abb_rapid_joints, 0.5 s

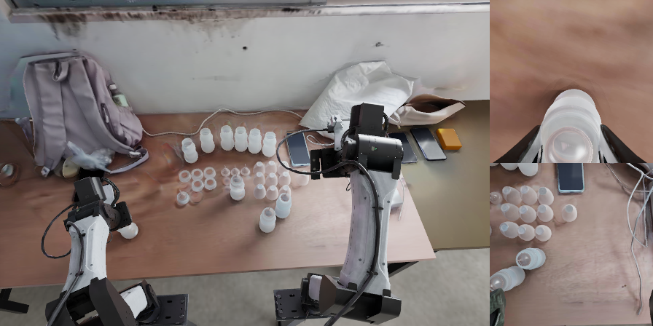R joints -13 76 99 -85 -5 -12, 267 -276 325, 48 -2 -88, 0 -100 2, 98. L joints 23 67 44 -44 0 1, 242 333 113, 37 16 -92, 38 -93 -1, 38. Camera -116 -43 933, 55 -2 -83, -5 -100 -1
T_ROB_R: MoveAbsJ [-13.3,75.6,98.7,-84.8,-5.2,-12.0], vmax, fine, tool0;
T_ROB_R: g_MoveTo 98.2;
T_ROB_L: MoveAbsJ [22.6,66.8,44.3,-43.8,-0.3,0.9], vmax, fine, tool0;
T_ROB_L: g_MoveTo 37.7;

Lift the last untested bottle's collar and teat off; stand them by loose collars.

T_ROB_L: MoveAbsJ [22.7,70.0,58.0,-54.1,-0.1,0.9], vmax, fine, tool0;
T_ROB_L: g_MoveTo 32.9;
